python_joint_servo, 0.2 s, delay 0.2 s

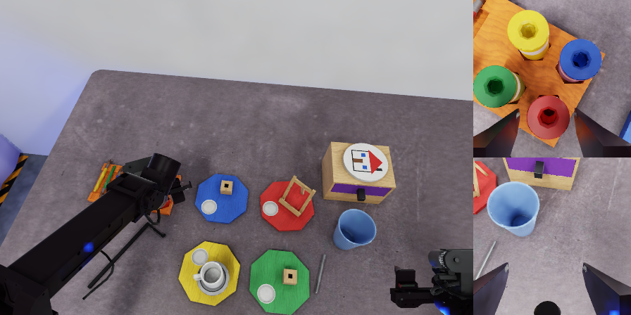R joints -6 64 63 -53 -9 -12, 294 -314 200, 57 8 -82, 14 -99 0, 69. L joints -15 114 83 -40 -17 -39, 438 238 52, 37 20 -91, 45 -89 -1, 49. Camera 152 -4 782, 51 7 -86, 12 -99 -1
right.servo_j([-0.111, 1.123, 1.098, -0.921, -0.151, -0.210])
right.gripper.move(0.069)
left.servo_j([-0.266, 1.990, 1.445, -0.703, -0.290, -0.677])
left.gripper.move(0.049)

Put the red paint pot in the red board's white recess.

right.gripper.move(0.070)
left.servo_j([-0.262, 2.007, 1.434, -0.666, -0.290, -0.675])
left.gripper.move(0.026)
